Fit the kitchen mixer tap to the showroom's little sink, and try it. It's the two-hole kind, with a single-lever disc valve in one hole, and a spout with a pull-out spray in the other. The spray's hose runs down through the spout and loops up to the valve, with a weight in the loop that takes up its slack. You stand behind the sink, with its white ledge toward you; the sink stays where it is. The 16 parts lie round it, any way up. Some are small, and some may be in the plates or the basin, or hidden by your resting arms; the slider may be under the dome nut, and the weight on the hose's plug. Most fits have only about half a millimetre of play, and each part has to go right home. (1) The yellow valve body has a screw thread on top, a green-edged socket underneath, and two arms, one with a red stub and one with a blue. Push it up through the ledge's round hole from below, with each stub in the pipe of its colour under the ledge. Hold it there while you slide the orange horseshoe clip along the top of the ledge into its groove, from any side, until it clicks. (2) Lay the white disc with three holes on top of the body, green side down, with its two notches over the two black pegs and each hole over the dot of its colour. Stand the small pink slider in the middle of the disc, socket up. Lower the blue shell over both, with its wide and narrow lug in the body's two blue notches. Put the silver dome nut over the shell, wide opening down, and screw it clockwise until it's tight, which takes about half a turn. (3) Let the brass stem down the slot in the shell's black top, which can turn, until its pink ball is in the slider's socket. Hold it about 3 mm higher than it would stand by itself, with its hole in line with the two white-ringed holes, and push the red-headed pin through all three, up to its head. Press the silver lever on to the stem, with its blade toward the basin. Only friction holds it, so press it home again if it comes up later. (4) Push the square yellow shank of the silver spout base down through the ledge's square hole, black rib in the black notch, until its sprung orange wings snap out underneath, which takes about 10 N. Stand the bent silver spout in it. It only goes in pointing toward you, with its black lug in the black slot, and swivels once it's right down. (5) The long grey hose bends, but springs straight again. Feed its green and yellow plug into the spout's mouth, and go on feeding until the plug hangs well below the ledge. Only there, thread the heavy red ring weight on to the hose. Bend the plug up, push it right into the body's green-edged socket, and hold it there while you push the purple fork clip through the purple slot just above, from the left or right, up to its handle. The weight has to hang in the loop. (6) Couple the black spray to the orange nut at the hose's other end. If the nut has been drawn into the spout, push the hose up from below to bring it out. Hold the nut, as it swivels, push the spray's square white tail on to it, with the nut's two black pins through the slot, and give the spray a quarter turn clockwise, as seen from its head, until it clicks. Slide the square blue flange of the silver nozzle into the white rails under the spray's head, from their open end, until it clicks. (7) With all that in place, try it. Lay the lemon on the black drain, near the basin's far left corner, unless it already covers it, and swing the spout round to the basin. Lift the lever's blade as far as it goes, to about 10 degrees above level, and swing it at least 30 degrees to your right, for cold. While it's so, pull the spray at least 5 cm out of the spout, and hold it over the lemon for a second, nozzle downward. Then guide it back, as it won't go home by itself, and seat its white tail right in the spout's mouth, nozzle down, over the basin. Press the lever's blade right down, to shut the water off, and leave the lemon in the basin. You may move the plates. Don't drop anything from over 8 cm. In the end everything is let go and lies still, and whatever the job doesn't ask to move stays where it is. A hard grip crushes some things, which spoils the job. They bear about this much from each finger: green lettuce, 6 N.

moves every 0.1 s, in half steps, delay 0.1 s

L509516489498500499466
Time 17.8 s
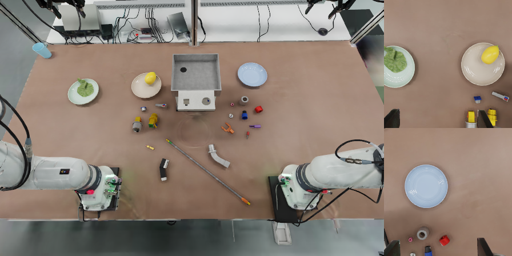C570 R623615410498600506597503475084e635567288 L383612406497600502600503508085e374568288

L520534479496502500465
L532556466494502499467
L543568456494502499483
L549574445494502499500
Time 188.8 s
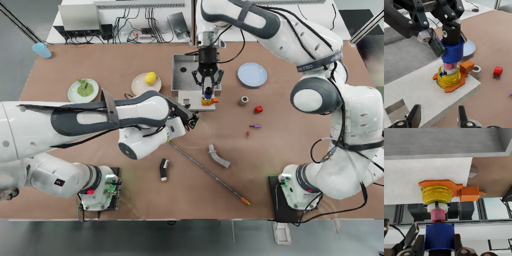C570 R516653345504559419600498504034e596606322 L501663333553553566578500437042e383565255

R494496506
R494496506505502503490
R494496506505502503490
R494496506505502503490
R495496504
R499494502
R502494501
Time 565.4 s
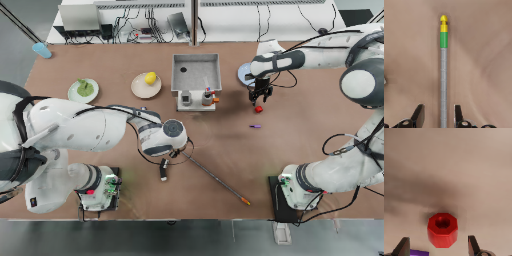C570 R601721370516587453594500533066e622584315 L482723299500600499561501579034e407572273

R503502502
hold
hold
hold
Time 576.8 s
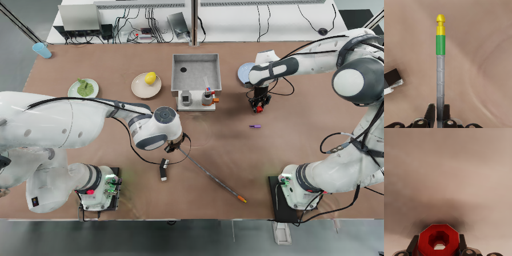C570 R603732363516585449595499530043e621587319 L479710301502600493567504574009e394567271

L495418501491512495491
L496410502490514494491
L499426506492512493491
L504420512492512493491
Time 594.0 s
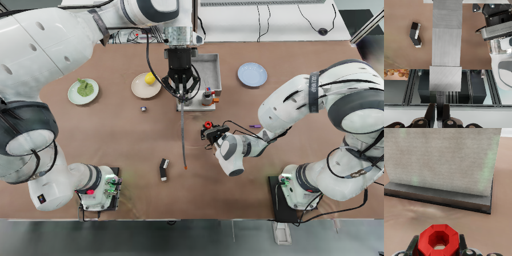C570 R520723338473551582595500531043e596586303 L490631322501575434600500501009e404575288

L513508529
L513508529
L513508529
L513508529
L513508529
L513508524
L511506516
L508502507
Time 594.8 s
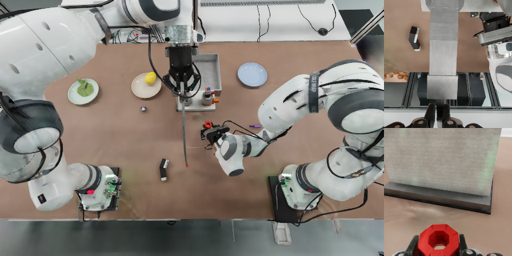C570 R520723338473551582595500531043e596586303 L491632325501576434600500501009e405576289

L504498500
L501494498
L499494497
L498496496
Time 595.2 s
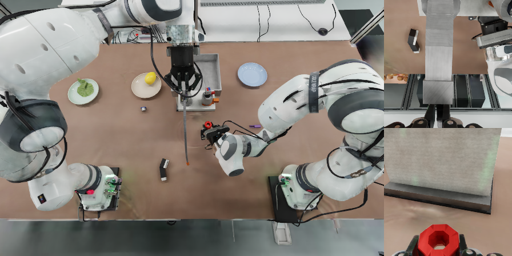C570 R520723338473551582595500531043e596586303 L492632326501576435600499501009e406576290

L498498496
L498498496
L498498496
L498498496
L498498496
L498498496
L498498496
L498498496
L498498496
L498498496
L498498496
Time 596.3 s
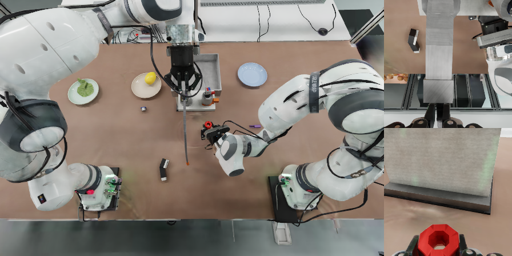C570 R520722338473550582595500532043e596586303 L492632326501576435600499501009e406576290

hold
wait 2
L499498497500500500536
L499498497500500500536
L501498498500500500536
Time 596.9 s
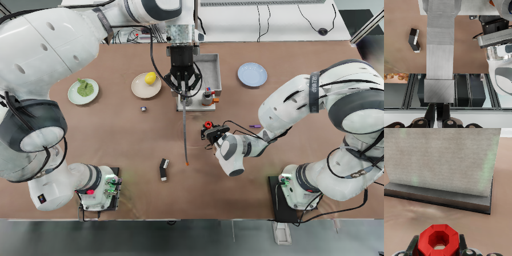C570 R520722338473550582595500532043e596586303 L492632326501576435600500501015e406576290

L501498498500500500524
L501498498500500500513
hold
hold
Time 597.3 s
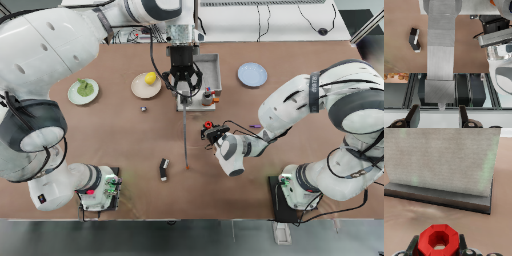C570 R520722338473550582595500532043e596586303 L492632325500576435600500500045e406576290

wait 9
L501502491507500500504
L502504485514500499500
L501506471531500500500
L497510458547498500500
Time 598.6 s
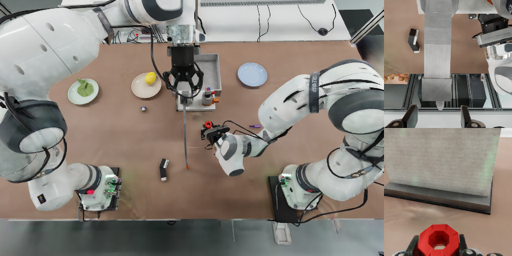C570 R520722338473550582595500532043e596586303 L493632325500577437600499500050e406576288

L490510443554496500500
L483508431556496501500
L475510429557496499500
L473516432557496499500
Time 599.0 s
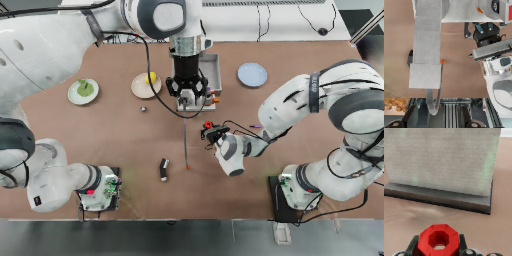C570 R520722338473550582595500532043e596586303 L495632320499591459600501499050e398570279

L473526440555498498500
L476534443555498498500
L479542450557498499500
L481544454558498497500
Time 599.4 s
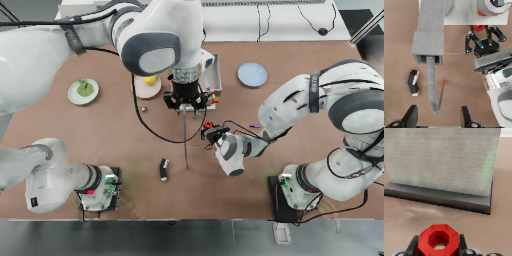C570 R520722338473550582595500532043e596586303 L495634311498599485600502500050e386565270

L484544453558500497500
L483540455559500496500
L483536459552500494500
L483530462548502494500
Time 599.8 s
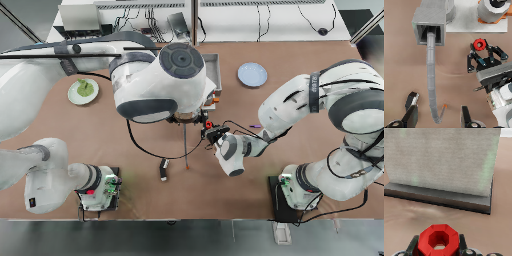C570 R520722338473550582595500532043e596586303 L494640305497599513600503501050e379564265

L484524472541502494500
L486518477535502496500
L488516486529502494500
L491518492525502494500
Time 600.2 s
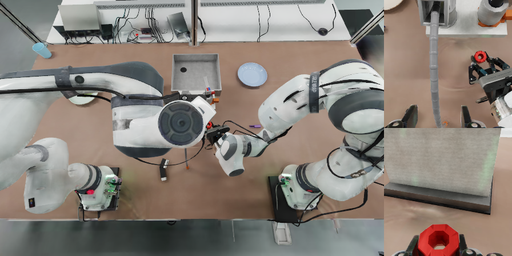C570 R520722338473550582595500532043e596586303 L494644300496595532600503502050e377564262

L491520499519502492500
L490520501513502494500
L492514502510502495500
L491512504509502493500
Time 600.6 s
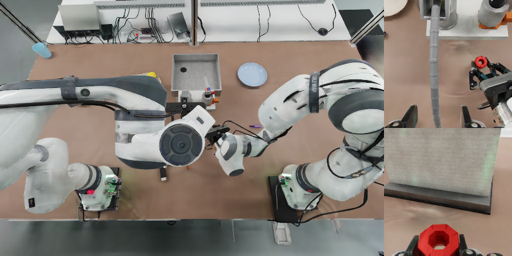C570 R520722338473550582595500532043e596586303 L493648300496593538600503502050e377564261

L494510506509504493500
L494510506509504493500
L494510506508502495500
L494508506506502494500
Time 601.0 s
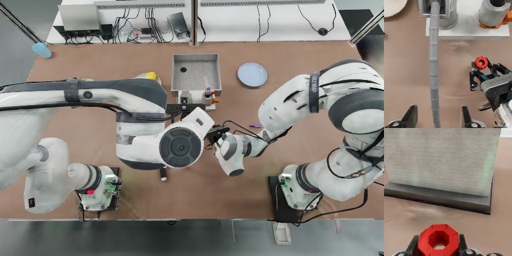C570 R520722338473550582595500532043e596586303 L493649300497592539600503502050e377564261

L496508507506502494500
L496506507506502494500
L495506509506502494500
L496504507506502494500
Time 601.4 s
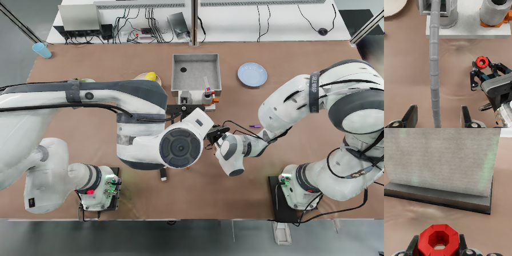C570 R520722338473550582595500532043e596586303 L493650300497592539600503502050e377564261

L496504507506502494500
L496502507506502494500
L496502507506502494500
L496502507506502494500
L496502507506502494500
L494500506505502496500
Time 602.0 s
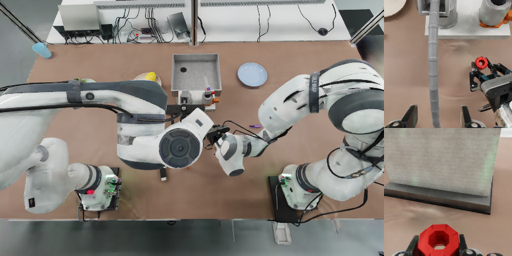C570 R520722338473550582595500532043e596586303 L493651300497592539600502502050e376564261

L492498502
L493494500
L496494500
L497494501
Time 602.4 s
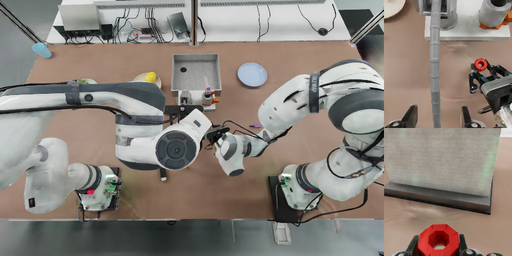C570 R520722338473550582595500532043e596586303 L493651301498592540600501501050e376564261

L498496499
hold
hold
hold
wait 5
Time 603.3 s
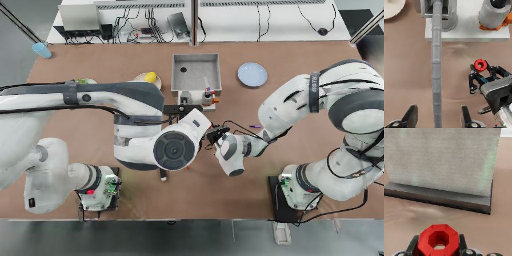C570 R520722338473550582595500532043e596586303 L492651301499591541600501501050e375564261

hold
L500500500500500500460
L502500501500500500460
L502500501500500500460
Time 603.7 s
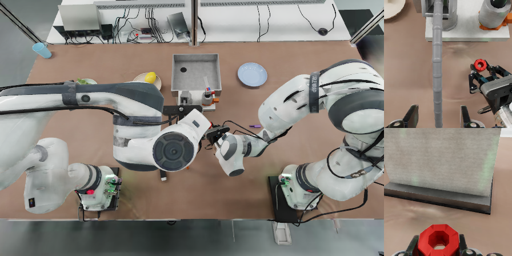C570 R520722338473550582595500532043e596586303 L492651301499591541600501501040e374564261

L502500501500500500468
L502500501500500500482
L501500503500500500491
L501500503500500500491
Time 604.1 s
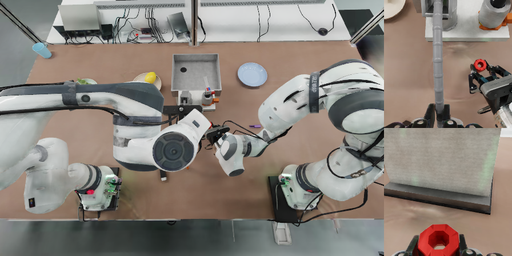C570 R520722338473550582595500532043e596586303 L492651301499591541600500501009e374564261

L501500503500500500491
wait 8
L501496503496500500491
L500492504488500500491
L501484510477500500491
L502476513463500499491
L503468518454502498491
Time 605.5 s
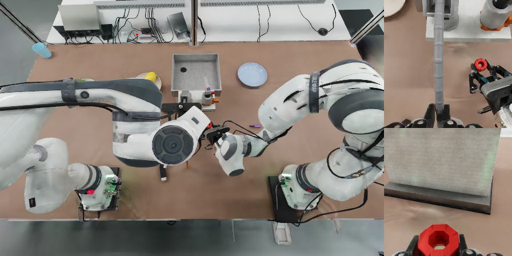C570 R520722338473550582595500532043e596586303 L492651302499592539600500502009e374564261

L503462523452502499491
L501462522451502501491
L502462515451502503491
L507464511451504503491
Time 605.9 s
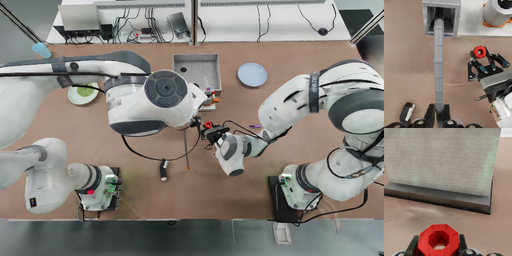C570 R520722338473550582595500532043e596586303 L491646306502599516600498502009e374564263

L513468513450504502491
L520476517449504504491
L523482521449504504491
L527488525449504504491
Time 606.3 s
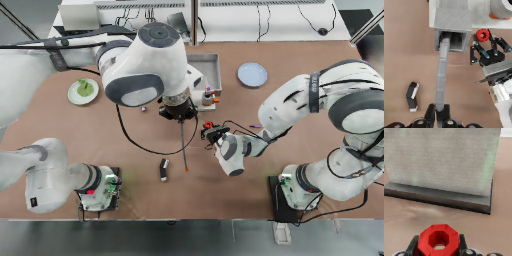C570 R520722338473550582595500532043e596586303 L489641309502600493600498502009e376564266

L528490526450504502491
L527492528450506502491
L527492528451506501491
L528494531453506500491
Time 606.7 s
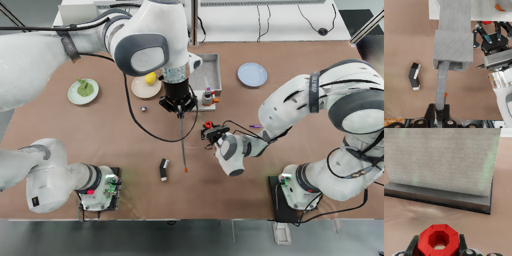C570 R520722338473550582595500532043e596586303 L489639313502596470600499503009e384565271

L527496533458506500491
L526500527468506499491
L527500521472506500491
L527496514472506500491
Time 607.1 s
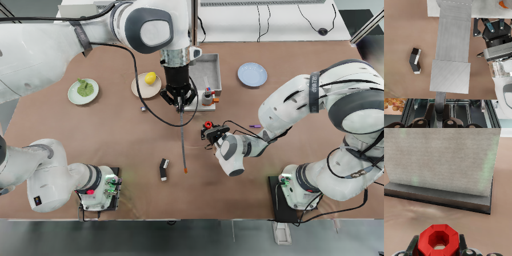C570 R520722338473550582595500532043e596586303 L489638317502589454600500503009e392567277

L523496512473506498491
L522498513475506499491
L522498513478506498491
L522500511482506499491
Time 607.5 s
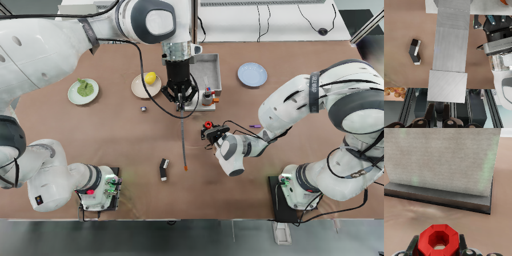C570 R520722338473550582595500532043e596586303 L489637319501584445600500503009e396570280

L521500508485506498491
L520500505486506496491
L520500505488506497491
L519500504488504497491
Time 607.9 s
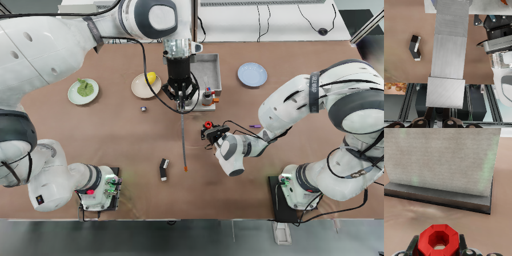C570 R520722338473550582595500532043e596586303 L490637320501581442600500503009e399571282

L520500502488504497491
L520500502489504498491
L520500502490506497491
L520502502492506498491
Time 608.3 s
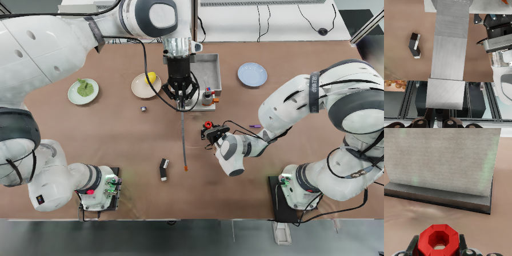C570 R520722338473550582595500532043e596586303 L490637320501580440600500503009e400571283

L518502501492506498491
L518502501492506498491
L518502501492504498491
L518502501492504498491
L518502501492504498491
L518502501492504498491
L518502501492504498491
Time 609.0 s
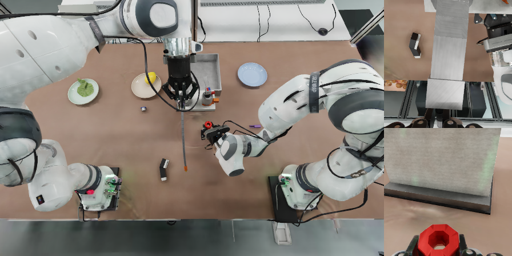C570 R520722338473550582595500532043e596586303 L490637320501580440600501503009e400572283

L518502501495506497491
L515502502
L512502500
L507498497
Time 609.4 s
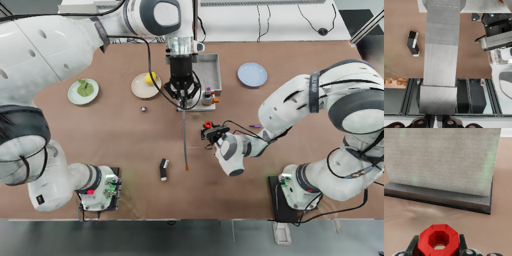C570 R520722338473550582595500532043e596586303 L491637321501578438600500501009e402573285

L505498496
L503498495
L501498494
L501498494
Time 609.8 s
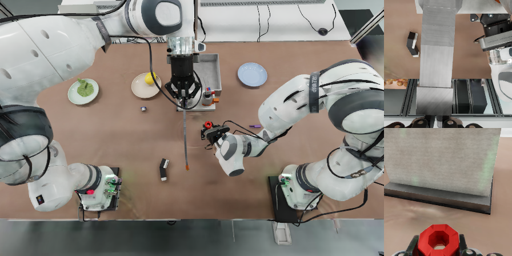C570 R520722338473550582595500532043e596586303 L492638321501578438600499500009e403573285

L501498494
L501498494
L501498494
L500498496
L500498496
L499498497
hold
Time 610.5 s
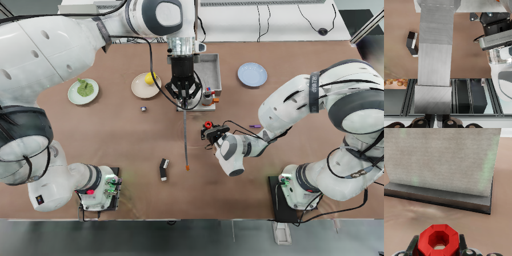C570 R520722338473550582595500532043e596586303 L492637321501578438600499500009e403573285

hold
L498498499498498499536
L498498499498498499536
L498498499500498500536
L497500498499500502524
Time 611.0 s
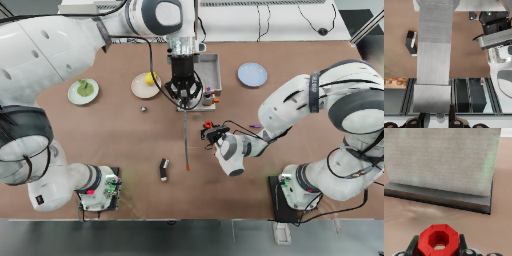C570 R520722338473550582595500532043e596586303 L493637321501578437600499500027e403573285

L497500498499500502513
hold
hold
hold
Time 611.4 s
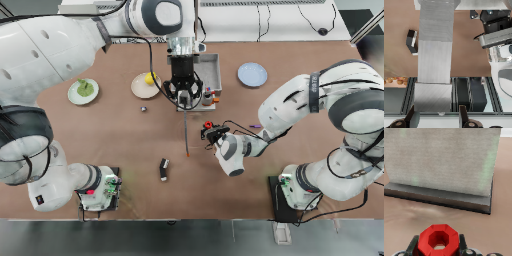C570 R520722338473550582595500532043e596586303 L492637320501578437600499500045e403573285

hold
hold
hold
hold
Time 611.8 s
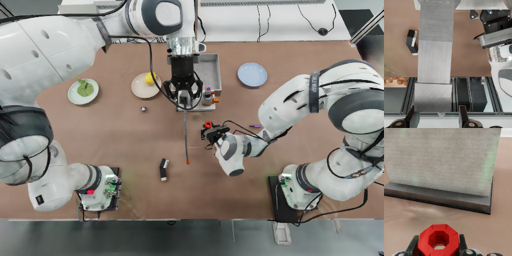C570 R520722338473550582595500532043e596586303 L492637320501578437600499500045e403573285

hold
hold
hold
hold
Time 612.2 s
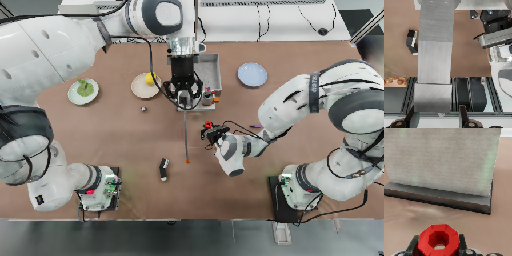C570 R520722338473550582595500532043e596586303 L492637320501578437600499500045e403573285

hold
L499502497509500501505
L499502490516500500505
L499504478533500499500
L497506466548502498500
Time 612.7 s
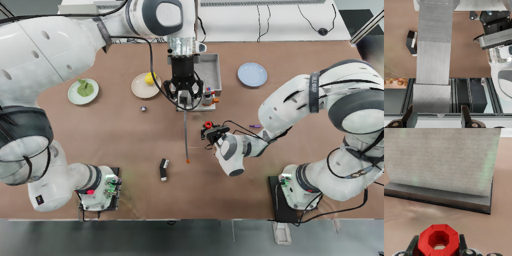C570 R520722338473550582595500532043e596586303 L493638320500579439600499500050e403573284

L492502451555502498500
L483500439556502496500
L478502440557504495500
L474506442557504495500
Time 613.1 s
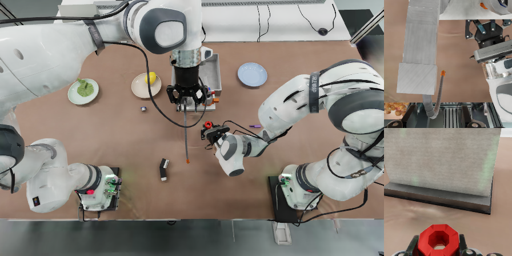C570 R520722338473550582595500532043e596586303 L496638317499591458600501499050e398569278

L473516449557504495500
L475524452559504496500
L477532456560506494500
L479534457560506494500
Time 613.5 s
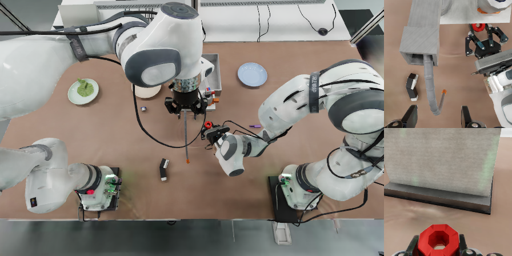C570 R520722338473550582595500532043e596586303 L495640310499599488600501498050e385565269

L481534458558506493500
L481532461558508493500
L482526464554508492500
L483522466549508492500
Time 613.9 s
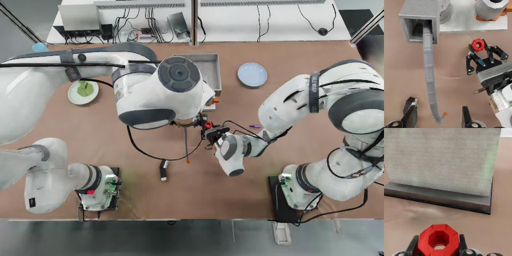C570 R520722338473550582595500532043e596586303 L494645305498599516600502497050e378564265

L484516472542508492500
L486512477536508494500
L488510486530508492500
L489510491526508492500
